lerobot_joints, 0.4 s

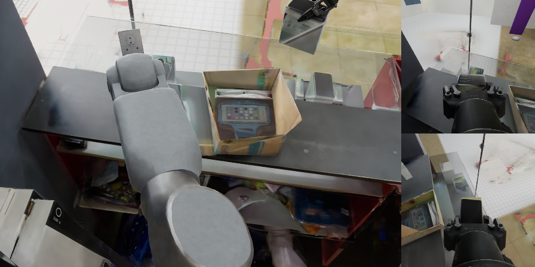R joints -91 -45 30 94 123 -25 -11, 587 -420 195, 59 13 -79, 21 -98 -1, 56. L joints 145 67 -92 -58 -109 27 6, 796 7 184, 62 -49 -61, -61 -79 1, 73. Camera 252 420 830, 37 -45 -81, -77 -64 0
{"right_j1.pos": -91.0, "right_j2.pos": -44.6, "right_j3.pos": 30.2, "right_j4.pos": 93.6, "right_j5.pos": 123.4, "right_j6.pos": -25.4, "right_j7.pos": -10.7, "right_grip.pos": 55, "left_j1.pos": 144.6, "left_j2.pos": 66.7, "left_j3.pos": -92.0, "left_j4.pos": -58.4, "left_j5.pos": -109.4, "left_j6.pos": 26.8, "left_j7.pos": 6.4, "left_grip.pos": 72}

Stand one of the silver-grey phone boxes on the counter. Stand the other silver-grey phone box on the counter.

{"right_j1.pos": -94.6, "right_j2.pos": -42.5, "right_j3.pos": 26.6, "right_j4.pos": 94.8, "right_j5.pos": 123.0, "right_j6.pos": -19.2, "right_j7.pos": -8.6, "right_grip.pos": 16, "left_j1.pos": 153.6, "left_j2.pos": 78.5, "left_j3.pos": -89.1, "left_j4.pos": -26.3, "left_j5.pos": -106.1, "left_j6.pos": 27.8, "left_j7.pos": 21.6, "left_grip.pos": 32}
